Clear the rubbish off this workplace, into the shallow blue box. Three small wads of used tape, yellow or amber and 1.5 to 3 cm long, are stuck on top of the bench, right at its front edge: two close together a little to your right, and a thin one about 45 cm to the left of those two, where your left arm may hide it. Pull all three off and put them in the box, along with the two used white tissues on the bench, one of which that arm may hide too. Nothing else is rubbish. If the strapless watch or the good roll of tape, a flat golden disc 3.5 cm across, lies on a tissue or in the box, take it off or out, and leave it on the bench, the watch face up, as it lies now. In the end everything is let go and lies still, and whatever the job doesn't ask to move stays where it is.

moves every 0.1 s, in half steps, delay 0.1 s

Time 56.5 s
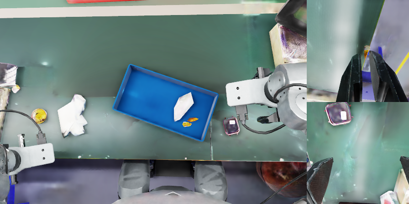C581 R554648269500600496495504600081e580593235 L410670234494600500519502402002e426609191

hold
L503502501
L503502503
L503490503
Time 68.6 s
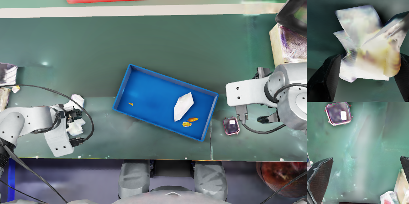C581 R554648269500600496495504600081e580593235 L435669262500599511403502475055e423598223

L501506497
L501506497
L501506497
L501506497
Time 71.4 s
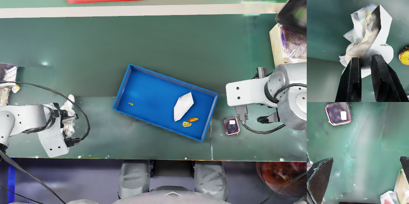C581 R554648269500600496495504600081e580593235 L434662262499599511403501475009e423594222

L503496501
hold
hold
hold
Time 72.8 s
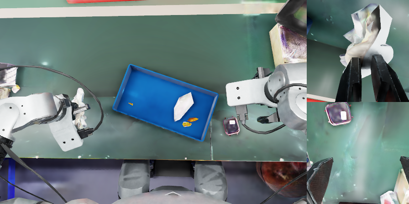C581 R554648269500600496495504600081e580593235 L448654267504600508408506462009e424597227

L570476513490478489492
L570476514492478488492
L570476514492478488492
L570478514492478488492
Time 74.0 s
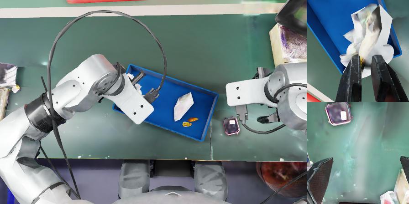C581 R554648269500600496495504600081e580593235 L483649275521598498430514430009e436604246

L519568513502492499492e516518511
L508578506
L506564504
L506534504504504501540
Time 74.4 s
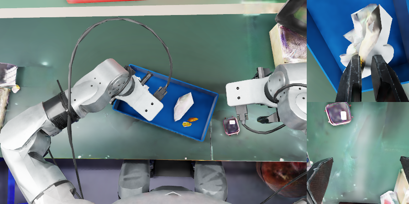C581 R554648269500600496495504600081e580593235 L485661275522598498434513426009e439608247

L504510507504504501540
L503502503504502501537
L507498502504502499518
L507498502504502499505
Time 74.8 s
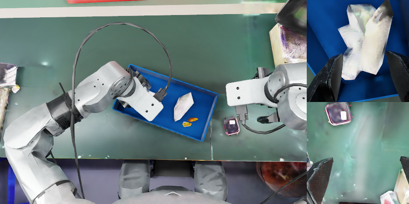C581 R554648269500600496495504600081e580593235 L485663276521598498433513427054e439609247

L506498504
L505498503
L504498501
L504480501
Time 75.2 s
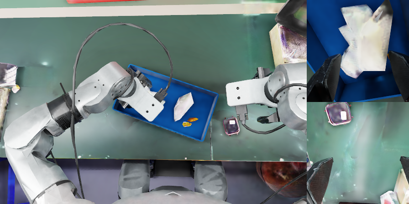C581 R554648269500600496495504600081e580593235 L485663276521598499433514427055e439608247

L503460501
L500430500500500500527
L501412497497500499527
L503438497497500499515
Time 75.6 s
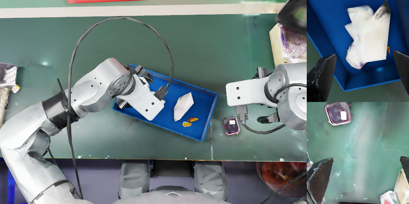C581 R554648269500600496496504600081e580593235 L486651277521598501432515428080e439605248

L503472495
L499494496
L500496500
hold
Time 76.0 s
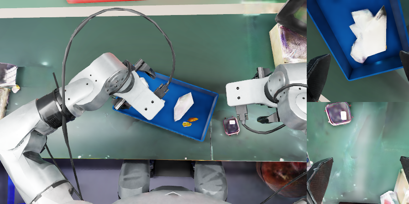C581 R554648269500600496496504600081e580593235 L486650276521598500432514428081e438603248

hold
hold
hold
hold
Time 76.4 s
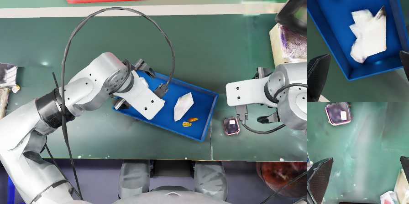C581 R554648269500600496496504600081e580593235 L486649276521598500433514428081e438603248

hold
hold
hold
hold
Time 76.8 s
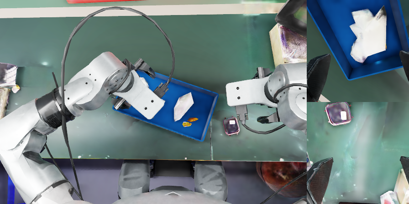C581 R554648269500600496496504600081e580593235 L486649276521598500433514428081e438603248

hold
hold
hold
hold
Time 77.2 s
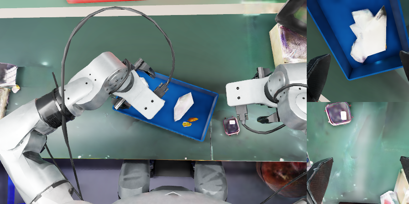C581 R554648269500600496496504600081e580593235 L486649276521598500433514427081e438603248

hold
hold
hold
hold
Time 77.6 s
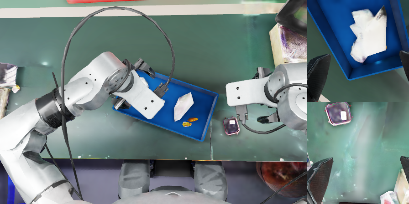C581 R554648269500600496496504600081e580593235 L486649276521598500433514427081e438603248

done
